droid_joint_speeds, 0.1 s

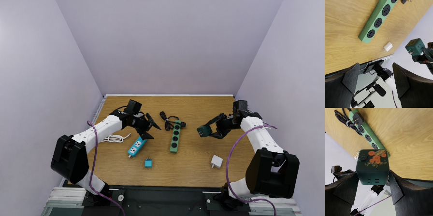R joints -10 84 67 -51 -32 50, 315 -243 171, 40 47 -79, -67 -44 -60, 57. L joints -25 91 70 -37 26 -66, 299 54 160, 24 -60 -76, 47 -61 63, 65. Camera -122 -21 828, 67 5 -74, 3 -100 -3

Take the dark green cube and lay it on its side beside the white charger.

[-0.29, 0.05, 0.15, -0.45, 0.30, -0.51, 0.46, -0.09, 0.11, 0.18, -0.47, -0.18, 0.33, 0.22]
